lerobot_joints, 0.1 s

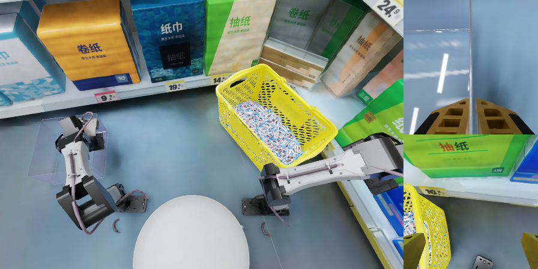R joints -83 69 104 -91 -14 -10, 67 -527 354, 31 -50 -81, -91 -39 -11, 94. L joints 33 65 46 -44 9 22, 240 436 119, 47 13 -88, 17 -98 -5, 3. Camera -164 -23 948, 48 0 -88, 2 -100 1
{"right_j1.pos": -83.4, "right_j2.pos": 69.5, "right_j3.pos": 104.0, "right_j4.pos": -91.1, "right_j5.pos": -14.0, "right_j6.pos": -10.0, "right_grip.pos": 100, "left_j1.pos": 32.5, "left_j2.pos": 64.5, "left_j3.pos": 45.9, "left_j4.pos": -43.7, "left_j5.pos": 8.7, "left_j6.pos": 21.6, "left_grip.pos": 3}

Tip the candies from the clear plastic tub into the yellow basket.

{"right_j1.pos": -83.4, "right_j2.pos": 69.5, "right_j3.pos": 104.0, "right_j4.pos": -91.1, "right_j5.pos": -14.0, "right_j6.pos": -10.0, "right_grip.pos": 100, "left_j1.pos": 32.7, "left_j2.pos": 65.3, "left_j3.pos": 44.9, "left_j4.pos": -43.1, "left_j5.pos": 8.6, "left_j6.pos": 22.7, "left_grip.pos": 37}
